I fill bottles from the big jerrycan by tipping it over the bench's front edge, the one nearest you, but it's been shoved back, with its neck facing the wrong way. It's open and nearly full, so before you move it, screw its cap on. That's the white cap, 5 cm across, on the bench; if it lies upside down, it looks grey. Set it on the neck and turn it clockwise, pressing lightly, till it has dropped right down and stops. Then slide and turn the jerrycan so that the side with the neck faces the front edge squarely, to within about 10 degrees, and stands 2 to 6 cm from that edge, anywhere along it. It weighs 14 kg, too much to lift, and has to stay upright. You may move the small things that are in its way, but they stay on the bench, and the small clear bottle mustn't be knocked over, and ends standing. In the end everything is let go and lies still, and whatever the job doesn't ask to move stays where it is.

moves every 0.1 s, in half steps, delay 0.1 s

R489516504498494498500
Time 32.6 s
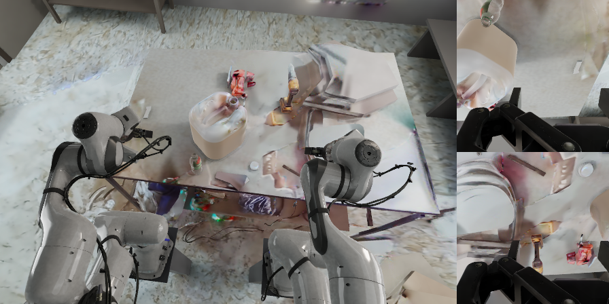C562 R593717362503588547401498512089e562672215 L414715383507587549401501513089e410673232

R477532508495486497500
R460552515493476495500
R449566523492468491500
R449566525492468491500
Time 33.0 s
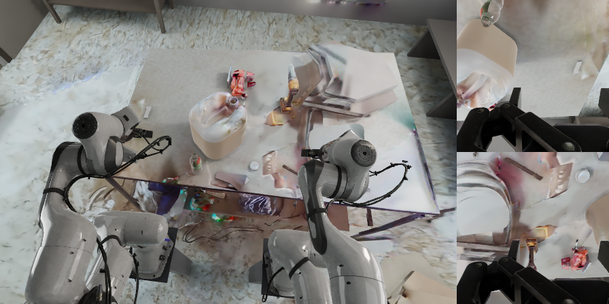C562 R588723363501589545400499504089e565671216 L414715383507587549401501513089e410673232

R448570527490466491500
R448572529490464489500
R450570529490464489500
R448574531490464489500
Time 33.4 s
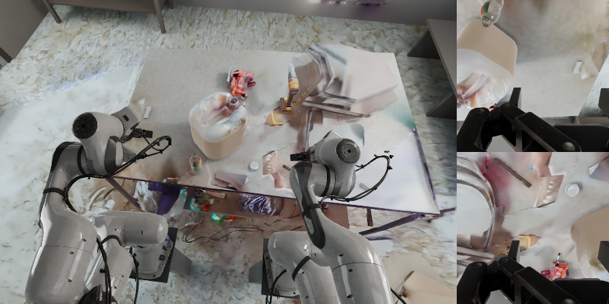C562 R580733365496591540401502487089e570666221 L414715383507587549401501513089e410673232

R448576531490464489500
R450574529490464489500
R448576529490464489500
R448576531490462489500
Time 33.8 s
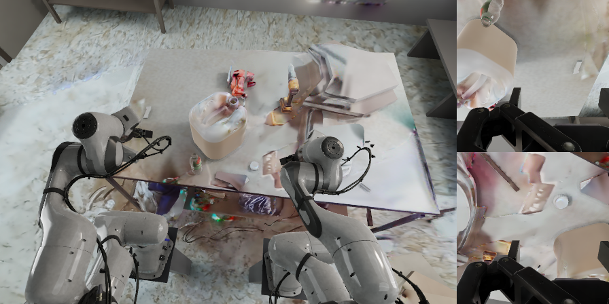C562 R571744368494594535405505470089e575660229 L414715383507587549401501513089e410673232

R448576531490464489500
R448578531490462489500
R449578533490462489500
R451576533490464489500
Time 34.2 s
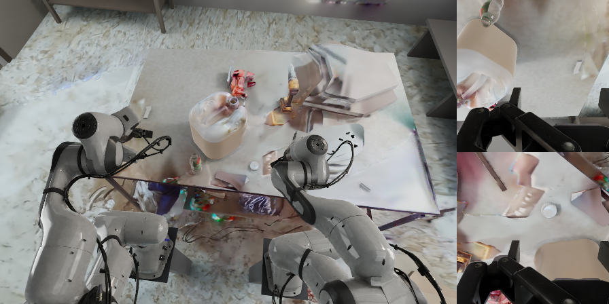C562 R564754371492595530411507456089e577654240 L414715383507587549401501513089e410673232

R449576535488464490500
R448576539488462490500
R450572541488464490500
R448574543488464492500
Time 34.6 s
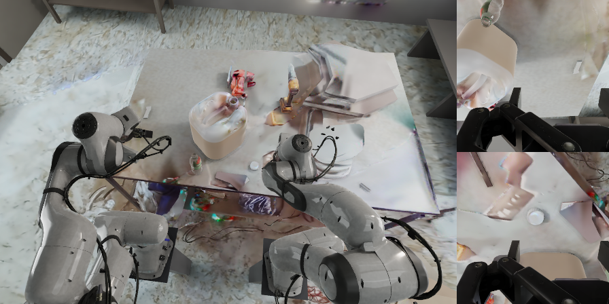C562 R555765372492597523420508440089e577648254 L414715383507587549401501513089e410673232

R449576545488464492500
R449576545490464491500
R445578546488464492500
R443580544489464494500
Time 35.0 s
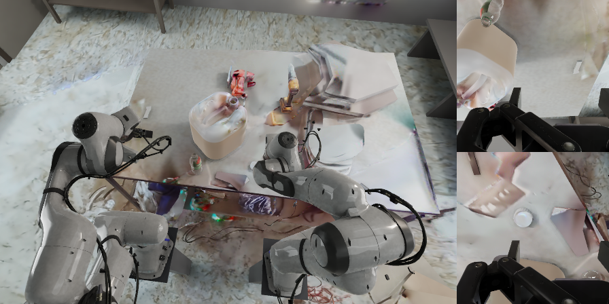C562 R548776375493598517432508427089e574646271 L414715383507587549401501513089e410673232

R443578544489466494500
R443580546491464493500
R443580546490464491500
R443580546491466493500
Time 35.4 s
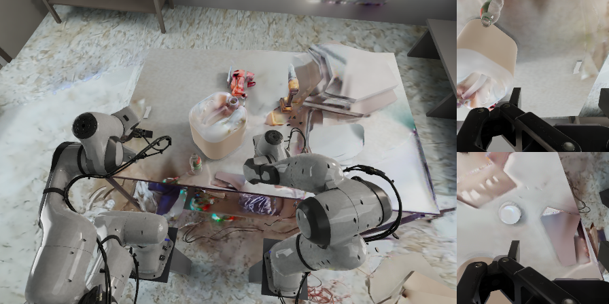C562 R539786378495599510447506416089e567646287 L414715383507587549401501513089e410673232

R445576544491468493500
R446568542491470495500
R452560539493474495500
R459550533495478497500
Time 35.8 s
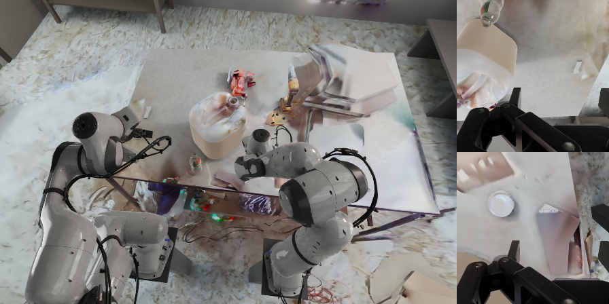C562 R533797382498600504461503408089e560650301 L414715383507587549401501513089e410673232

R465540530496482499500
R470530525498486498500
R476524524498488500500
R477520522498490500500
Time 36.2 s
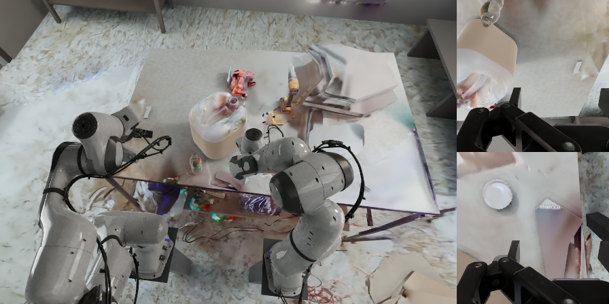C562 R528803384500600502469501405089e555653308 L414715383507587549401501513089e410673232

R479518520498490500500
R479516518498490500500
R481516517498490500500
R482512515498492500500
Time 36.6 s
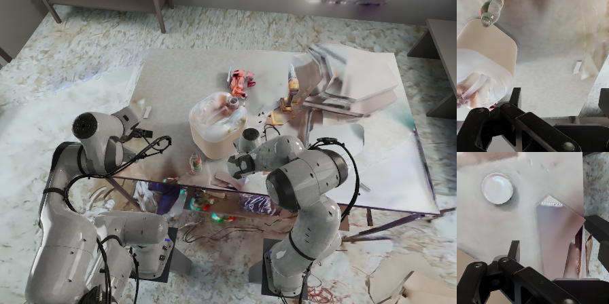C562 R526805385500600501473501404089e553655311 L414715383507587549401501513089e410673232

R486508514
R490504514
R492502512
R492500512
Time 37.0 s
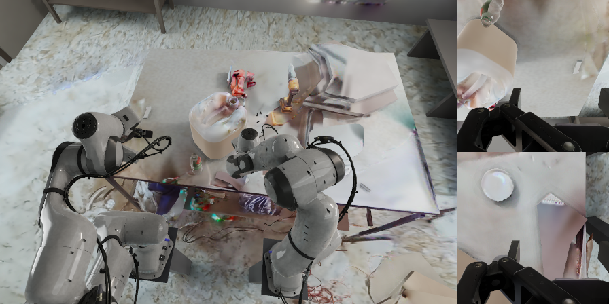C562 R525806385500600500474500403089e552656312 L414715383507587549401501513089e410673232

R493500507
R495500505
hold
hold
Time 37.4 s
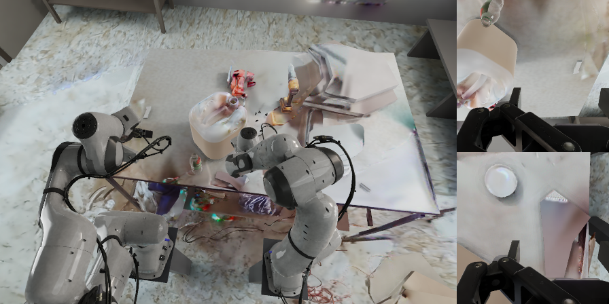C562 R524807387500600501476501403089e552656313 L414715383507587549401501513089e410673232

hold
hold
hold
hold
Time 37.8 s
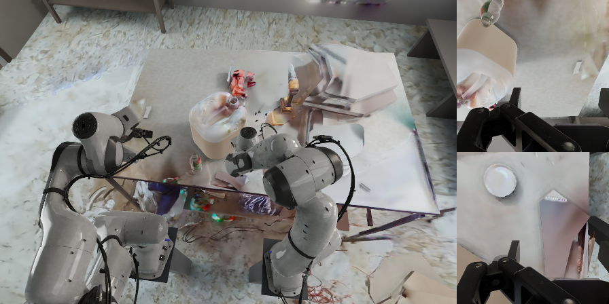C562 R524807387500600500476500403089e552656313 L414715383507587549401501513089e410673232

R483520497
R467540495501502504500
R449562496503502506500
R440578502505502507500
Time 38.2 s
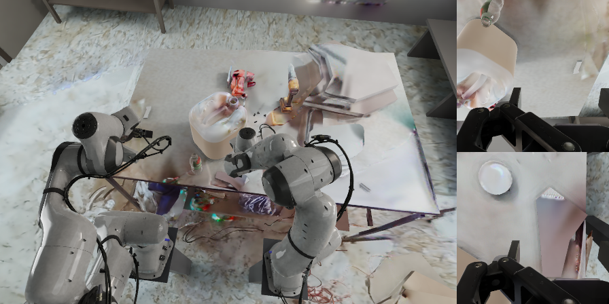C562 R522809385499600499476499403089e550658315 L414715383507587549401501513089e410673232

R442580506505502507500
R441584508505502507500
R439582510505504507500
R441578512507504507500
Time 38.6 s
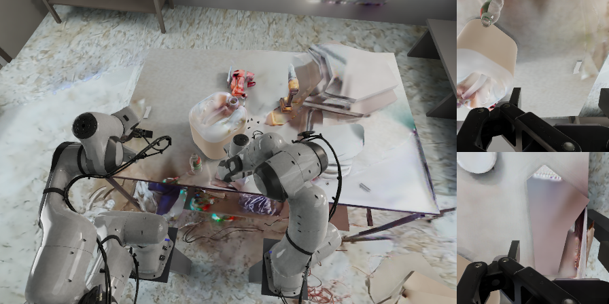C562 R513819384496600499476498403089e545664321 L414715383507587549401501513089e410673232

R451576512507504505500
R462570513507506505500
R470562513507506503500
R476552512507506503500
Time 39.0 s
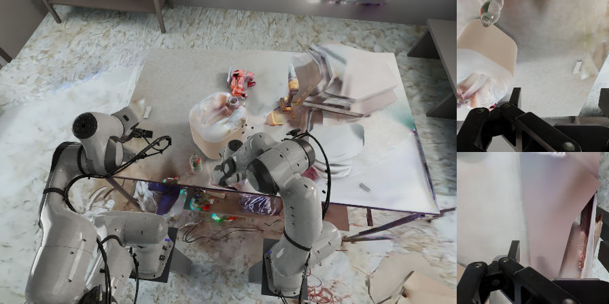C562 R506831384494600499477498403089e541672329 L414715383507587549401501513089e410673232

R482542513507506503500
R488536512507506503500
R492530512507506503500
R493526509504506501500
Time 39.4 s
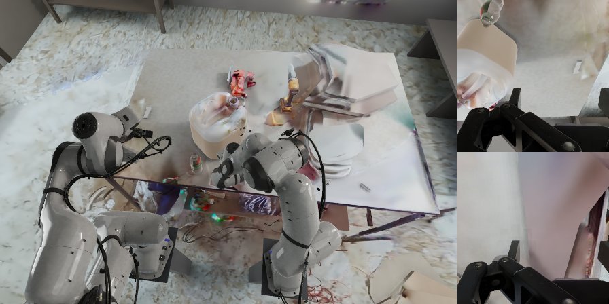C562 R504836384493600500477498403089e539677332 L414715383507587549401501513089e410673232

R495522509504506501500
R495522509504506501500
R495522509507506503500
R495516509507506503500
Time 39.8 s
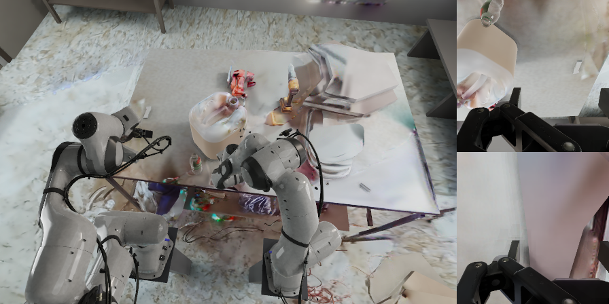C562 R504839384493600499477498403089e538679334 L414715383507587549401501513089e410673232

R495512509507506503500
R495506509504506501500
R495502509504506501500
R497500509504506501500
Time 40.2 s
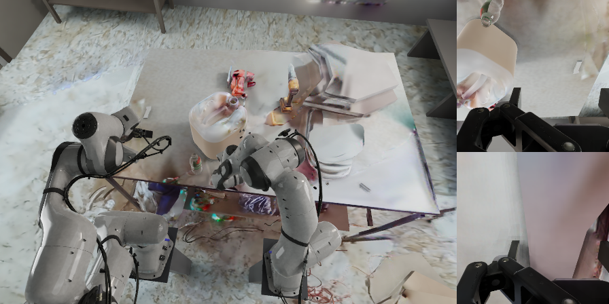C562 R504841384493600500476498403089e537680335 L414715383507587549401501513089e410673232

R499500506504506501500
R499500504504504501500
hold
hold
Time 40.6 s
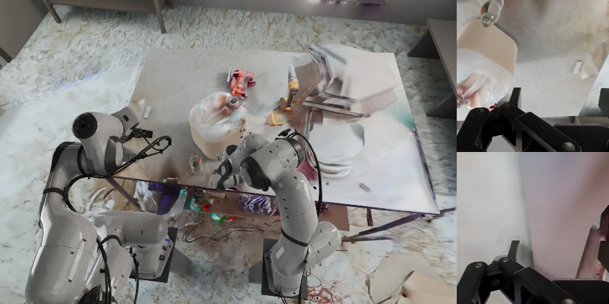C562 R504841385493600501474499403089e537680335 L414715383507587549401501513089e410673232

hold
hold
hold
R504498497
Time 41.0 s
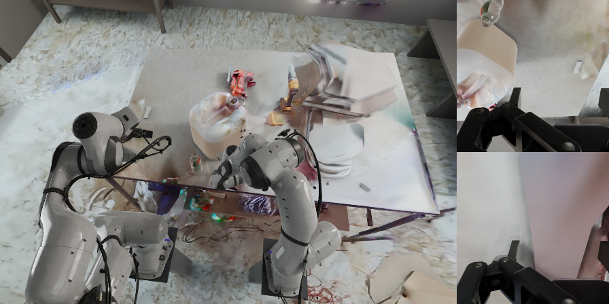C562 R503841385492600502474500404089e537681335 L414715383507587549401501513089e410673232

R504498497
R504498497
hold
hold
hold
